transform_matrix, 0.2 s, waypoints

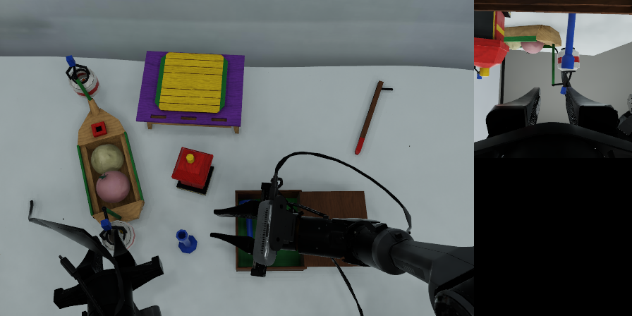R 300 51 130, 10 96 -27, -99 8 -8, 30. L 254 215 170, 82 31 -49, 37 -93 1, 25. Camera 163 18 791, 36 2 -93, 6 -100 0
right matrix: 0.057 -0.994 0.096 0.300 -0.271 0.077 0.959 0.051 -0.961 -0.081 -0.265 0.130; gripper: 0.030
left matrix: 0.449 0.366 0.815 0.254 0.188 -0.931 0.314 0.215 0.874 0.012 -0.486 0.170; gripper: 0.025

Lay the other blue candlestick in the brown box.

right matrix: 0.009 -0.999 0.054 0.288 -0.313 0.048 0.948 0.063 -0.950 -0.026 -0.312 0.095
left matrix: 0.450 0.364 0.815 0.254 0.188 -0.931 0.313 0.215 0.873 0.013 -0.487 0.170; gripper: 0.026
